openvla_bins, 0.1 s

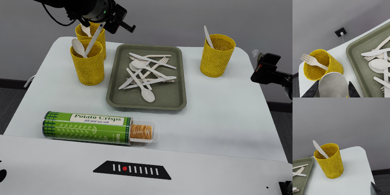R 286 -76 501, -1 -60 80, 97 19 16, 88. L -96 -205 574, 8 -21 97, 84 54 5, 30. Camera 507, 3 -68 -73

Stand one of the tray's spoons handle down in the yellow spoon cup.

128 128 128 128 128 128 255 121 123 127 133 133 116 0
